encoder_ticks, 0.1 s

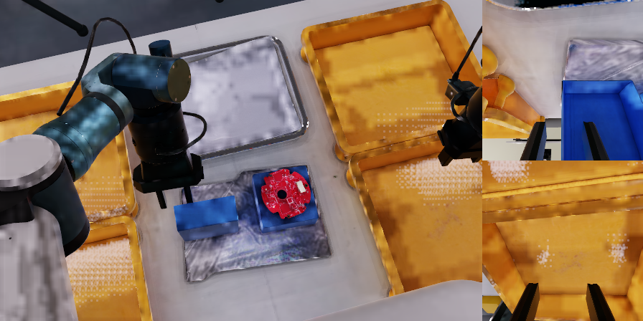R joints -17 -52 -9 -108 -60 108 -68, 242 -379 140, -16 9 -98, -13 -99 -7, 48. L joints -85 31 -76 -49 97 94 57, 310 123 91, -55 4 -83, -8 -100 1, 37. Camera 63 67 875, 34 -9 -94, -26 -97 0
1858,1456,1942,820,1361,3276,1280,48,1084,2396,1186,1491,3149,3114,2698,37

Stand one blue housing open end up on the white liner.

1858,1456,1942,820,1361,3276,1280,48,1107,2425,1182,1425,3147,3094,2661,24
